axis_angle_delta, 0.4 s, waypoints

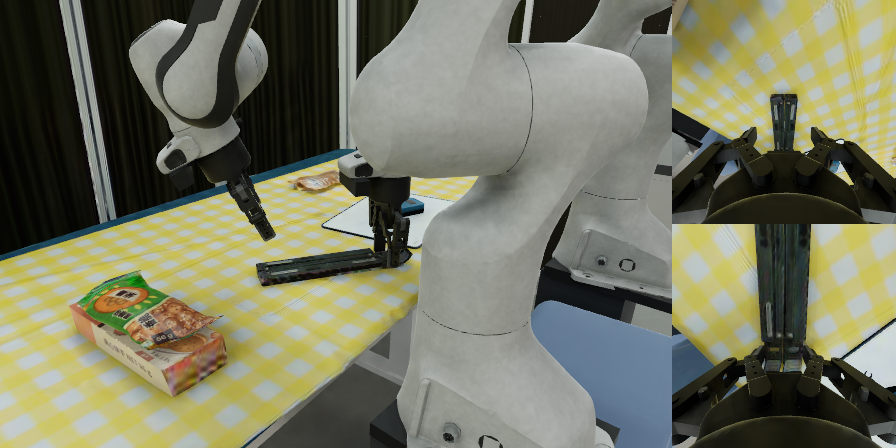R 296 -16 17, -1 0 -100, 85 -52 -1, 58. L 411 176 100, -22 -37 -90, 86 -52 0, 85. Camera -184 667 412, 61 -69 -38, -75 -66 0

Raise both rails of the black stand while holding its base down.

right position: 0.0 -0.1 0.0; rotation: -0.18 0.72 -0.67 0.1; gripper: 1.7
left position: 0.1 0.1 -7.2; rotation: 0.61 -0.33 -0.72 0.6
